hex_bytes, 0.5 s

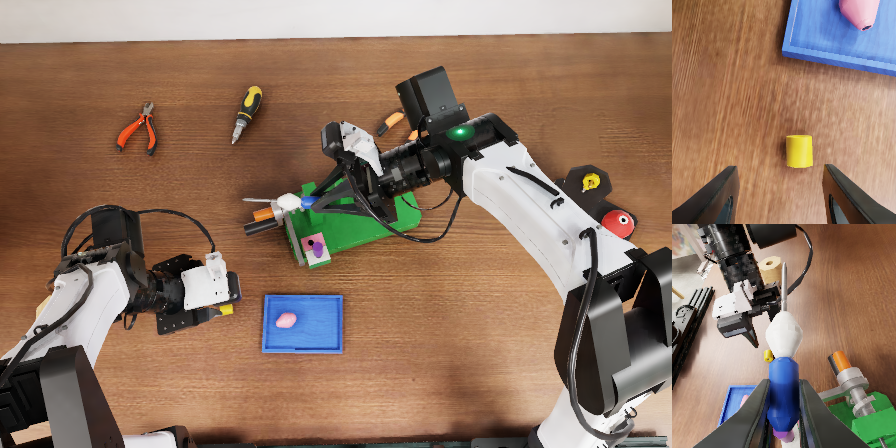R -22 671 291, -89 42 -18, -7 25 96, 15. L -193 838 199, 46 88 12, 20 4 -98, 43. Camera 883, 0 93 36, 100 1 0

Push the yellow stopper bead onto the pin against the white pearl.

800800800800800800FFF7CC7FB8A380D80280989F
